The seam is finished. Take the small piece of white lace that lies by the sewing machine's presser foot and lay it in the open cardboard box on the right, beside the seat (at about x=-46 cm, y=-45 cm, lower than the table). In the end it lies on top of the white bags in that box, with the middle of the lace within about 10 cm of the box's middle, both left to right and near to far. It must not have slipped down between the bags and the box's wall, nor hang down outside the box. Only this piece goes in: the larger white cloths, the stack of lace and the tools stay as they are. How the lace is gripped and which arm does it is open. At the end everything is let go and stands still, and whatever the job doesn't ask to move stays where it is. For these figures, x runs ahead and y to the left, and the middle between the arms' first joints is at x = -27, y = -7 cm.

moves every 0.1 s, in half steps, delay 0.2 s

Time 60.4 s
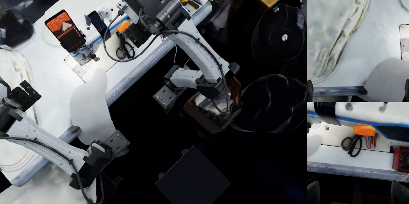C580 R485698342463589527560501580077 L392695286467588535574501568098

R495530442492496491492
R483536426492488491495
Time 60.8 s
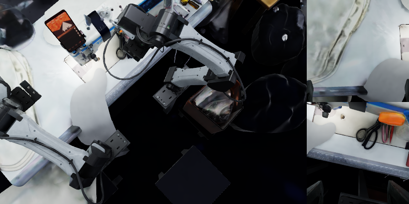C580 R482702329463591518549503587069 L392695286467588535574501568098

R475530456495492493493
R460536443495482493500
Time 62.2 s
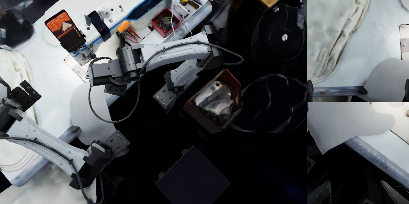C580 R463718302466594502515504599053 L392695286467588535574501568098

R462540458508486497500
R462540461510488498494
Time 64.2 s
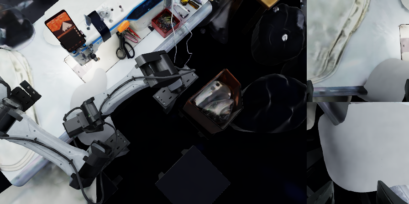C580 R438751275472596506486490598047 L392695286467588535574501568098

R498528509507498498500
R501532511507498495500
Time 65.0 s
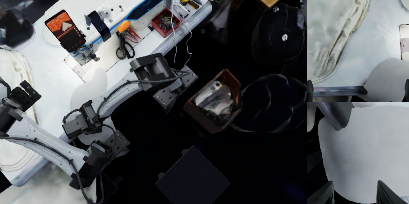C580 R436754274471596506485489598047 L392695286467588535574501568098

R509514511507500495500
R508512509507500495500
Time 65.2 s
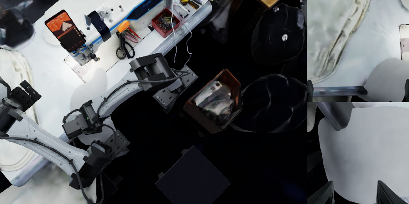C580 R436755274472596506484489598047 L392695286467588535574501568098

R506510508505500497500
R506506505
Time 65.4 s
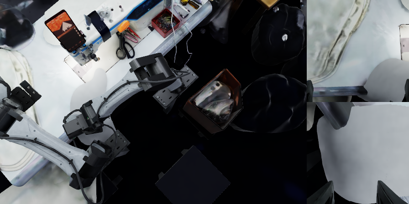C580 R436755275472596507484488598047 L392695286467588535574501568098

R506502505
R503500503
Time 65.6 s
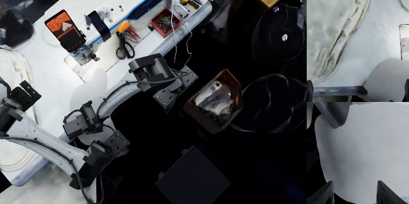C580 R436756275473596508484487598047 L392695286467588535574501568098

hold
hold
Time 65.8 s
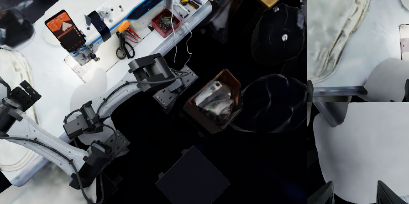C580 R437756276473596509484487598047 L392695286467588535574501568098

hold
hold
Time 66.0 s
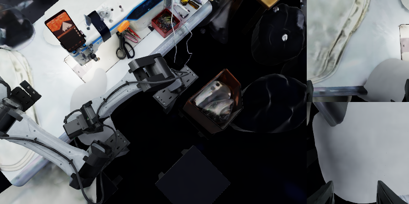C580 R437756276473596509484487598047 L392695286467588535574501568098

hold
R493520499504500501500
R487542499510502501500
R484554500511502502500
R480554501512502505500
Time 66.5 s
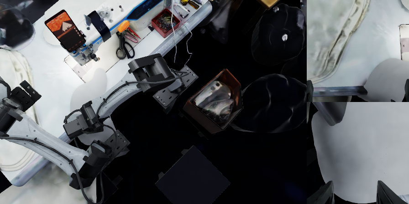C580 R436758276474596511484485598047 L392695286467588535574501568098

R480540498507502507500
R478528494503502508500
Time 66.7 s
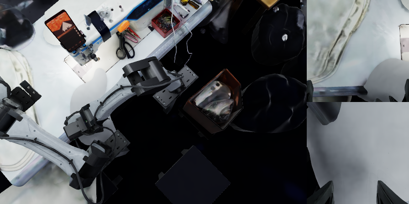C580 R436764277476596515484481597047 L392695286467588535574501568098

R480524496501502508500
R483522495499502507500
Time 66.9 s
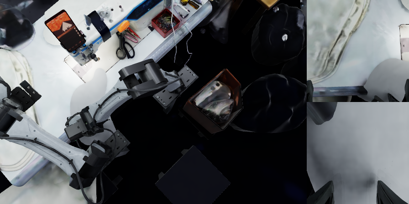C580 R435767277475595517484479596047 L392695286467588535574501568098

R487514497500502506460
R488508495499502504460
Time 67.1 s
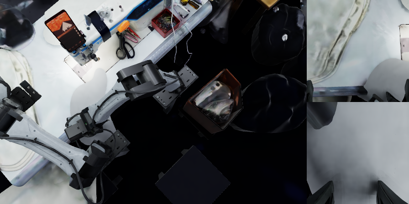C580 R434768277474595517485478596047 L392695286467588535574501568098

R491502495499502504474
R493500496499502504492
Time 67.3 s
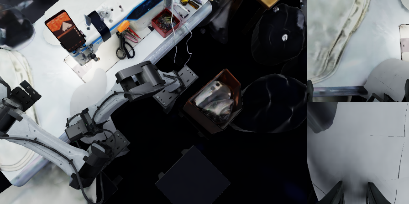C580 R434769277474595518485478596009 L392695286467588535574501568098

R493500496499502504493
R493500496499502504493
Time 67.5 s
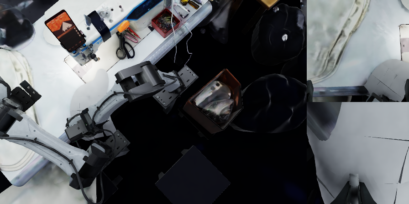C580 R434769277473595518485478596009 L392695286467588535574501568098

R496500496
R497482497
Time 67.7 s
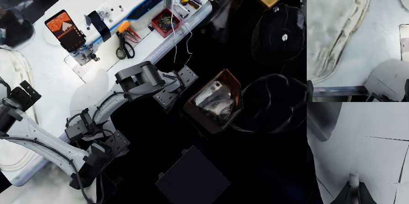C580 R433769277473595518485478596009 L392695286467588535574501568098

R500464500
R503434505497500500493
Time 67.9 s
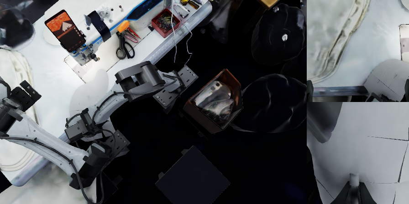C580 R433769277472594517485478596009 L392695286467588535574501568098

R502404510
R505376518490500502493
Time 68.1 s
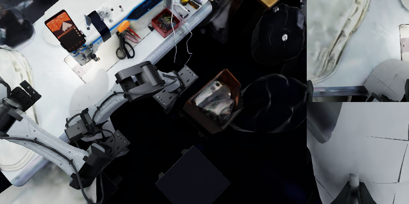C580 R434769278473595518485477596009 L392695286467588535574501568098

R509360524486498504493
R516356536484496500493
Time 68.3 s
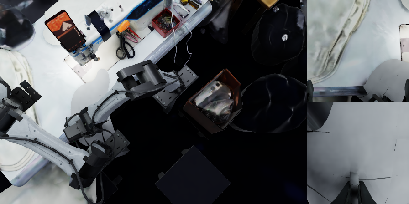C580 R434762278473595518485478596009 L392695286467588535574501568098

R525360544484496497493
R533364548481492494493
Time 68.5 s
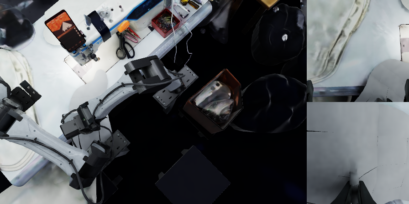C580 R433752281471595515487481597009 L392695286467588535574501568098

R540364551480492493493
R546364557478490491493
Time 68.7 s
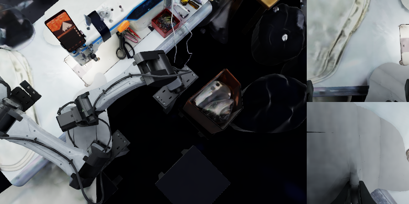C580 R435740286472595511487485598009 L392695286467588535574501568098

R549362556475490492493
R551376551477488493493
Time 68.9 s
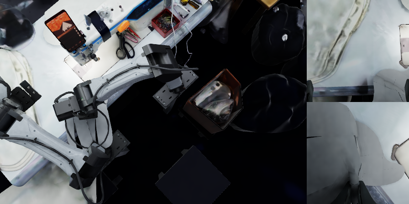C580 R436733290472596508488488598009 L392695286467588535574501568098

R552390544478486491493
R545428521483486493493
